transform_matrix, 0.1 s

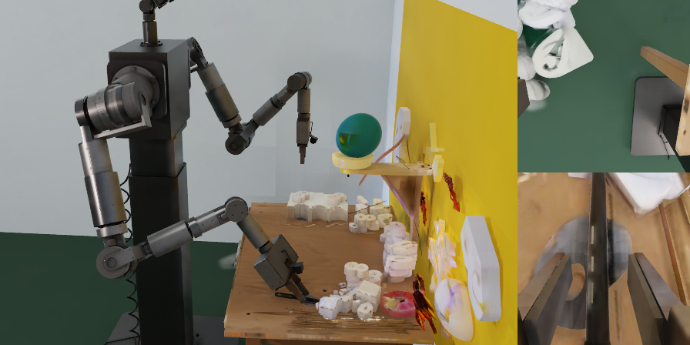R 488 -390 21, 62 -12 -78, -19 -98 -1, 28. L 456 410 141, 1 -4 -100, -2 -100 4, 80. Camera 522 -1838 896, -10 93 -34, 99 10 0
right matrix: 0.760 -0.194 0.620 0.488 -0.155 -0.981 -0.117 -0.390 0.631 -0.006 -0.776 0.021; gripper: 0.028
left matrix: 1.000 -0.016 0.011 0.456 -0.016 -0.999 -0.040 0.410 0.012 0.040 -0.999 0.141; gripper: 0.080

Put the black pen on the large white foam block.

right matrix: 0.766 -0.194 0.613 0.488 -0.155 -0.981 -0.116 -0.390 0.624 -0.006 -0.781 0.019; gripper: 0.021
left matrix: 1.000 -0.016 0.012 0.456 -0.016 -0.999 -0.040 0.410 0.013 0.040 -0.999 0.141
